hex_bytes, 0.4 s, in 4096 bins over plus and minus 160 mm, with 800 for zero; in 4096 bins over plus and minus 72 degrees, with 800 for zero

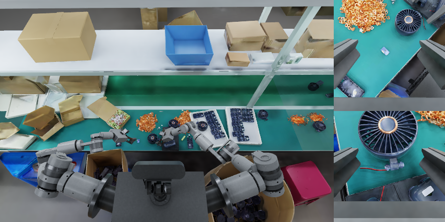R -83 1388 629, -55 82 16, 28 0 96, 74. L -272 1252 595, 42 82 39, 68 0 -73, 73. Camera 1439, -1 84 54, 100 1 0

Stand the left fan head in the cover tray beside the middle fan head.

7CA7F5898800800800000800800800800800800000
